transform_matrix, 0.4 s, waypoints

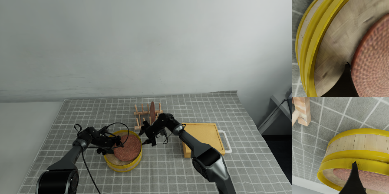R 411 66 95, 0 56 -83, -91 -34 -23, 51. L 359 209 90, 14 -44 -89, 31 -83 46, 62. Camera -41 29 890, 70 1 -71, -1 -100 -3
right matrix: 0.411 -0.912 0.002 0.411 -0.756 -0.339 0.560 0.066 -0.510 -0.232 -0.829 0.095; gripper: 0.051
left matrix: 0.941 0.312 0.135 0.359 0.339 -0.834 -0.436 0.209 -0.023 0.456 -0.890 0.090; gripper: 0.062

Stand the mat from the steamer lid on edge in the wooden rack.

right matrix: 0.411 -0.912 0.007 0.412 -0.756 -0.337 0.561 0.065 -0.510 -0.236 -0.828 0.094; gripper: 0.052
left matrix: 0.938 0.318 0.141 0.371 0.347 -0.837 -0.423 0.185 -0.017 0.446 -0.895 0.086
